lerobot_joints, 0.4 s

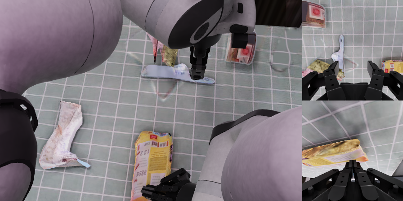R joints 25 8 0 -163 127 137 -37, 301 -13 43, 24 71 -66, -95 31 -2, 1. L joints -20 25 -11 -105 6 132 9, 563 -78 161, 3 -2 -100, -100 -3 -3, 56. Camera 86 -44 890, 45 6 -89, 13 -99 0
{"right_j1.pos": 25.2, "right_j2.pos": 8.0, "right_j3.pos": -0.2, "right_j4.pos": -162.7, "right_j5.pos": 127.4, "right_j6.pos": 137.2, "right_j7.pos": -36.9, "right_grip.pos": 2, "left_j1.pos": -20.5, "left_j2.pos": 24.8, "left_j3.pos": -11.0, "left_j4.pos": -105.3, "left_j5.pos": 6.2, "left_j6.pos": 131.7, "left_j7.pos": 9.2, "left_grip.pos": 66}

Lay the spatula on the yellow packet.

{"right_j1.pos": 25.8, "right_j2.pos": 6.4, "right_j3.pos": 0.5, "right_j4.pos": -165.8, "right_j5.pos": 127.0, "right_j6.pos": 138.3, "right_j7.pos": -36.1, "right_grip.pos": 0, "left_j1.pos": -21.9, "left_j2.pos": 41.1, "left_j3.pos": -9.8, "left_j4.pos": -89.4, "left_j5.pos": 8.4, "left_j6.pos": 129.5, "left_j7.pos": 9.9, "left_grip.pos": 66}
